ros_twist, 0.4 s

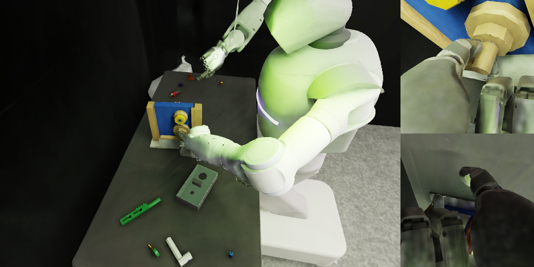R 404 -274 202, 52 -22 -83, -71 -65 -27, 39, tips -53 -66 200, -51 -114 199, -29 -73 101, -9 -76 96, 11 -84 87. L 491 21 82, 37 -92 -12, -15 6 -99, 17, tips -42 84 193, -44 112 194, -23 80 98, -2 81 92, 15 86 84. Camera 364 727 826, 4 -70 -72, -100 -5 0

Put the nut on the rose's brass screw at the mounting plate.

right_twist: {linear: {x: -0.024, y: -0.050, z: -0.022}, angular: {x: 0.04, y: 0.03, z: -0.18}}
right_gripper: {position: 0.038}
right_thumb: {thumb_x: 0.000, thumb_y: 0.000, thumb_z: 0.000}
right_index: {index_x: 0.000, index_y: 0.000, index_z: 0.000}
right_middle: {middle_x: 0.000, middle_y: 0.000, middle_z: 0.000}
right_ring: {ring_x: 0.000, ring_y: 0.000, ring_z: 0.000}
right_little: {little_x: 0.000, little_y: 0.000, little_z: 0.000}
left_twist: {linear: {x: 0.000, y: 0.000, z: 0.000}, angular: {x: 0.00, y: 0.00, z: 0.00}}
left_gripper: {position: 0.000}
left_thumb: {thumb_x: 0.000, thumb_y: 0.000, thumb_z: 0.000}
left_index: {index_x: 0.000, index_y: 0.000, index_z: 0.000}
left_middle: {middle_x: 0.000, middle_y: 0.000, middle_z: 0.000}
left_ring: {ring_x: 0.000, ring_y: 0.000, ring_z: 0.000}
left_little: {little_x: 0.000, little_y: 0.000, little_z: 0.000}
